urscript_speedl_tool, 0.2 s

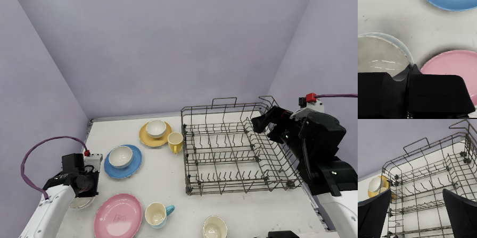R 289 443 390, -2 23 97, 92 38 -7, 88. L -376 714 268, -13 90 42, 99 11 6, 3. Camera 812, -2 73 69, 100 3 0

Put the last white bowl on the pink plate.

speedl(in_tool([0.000, 0.000, 0.000, 0.00, 0.00, 0.00]), a=5) # right
rq_move(0) # right
speedl(in_tool([-0.004, 0.000, 0.002, -0.01, -0.01, 0.01]), a=5) # left
rq_move(255) # left
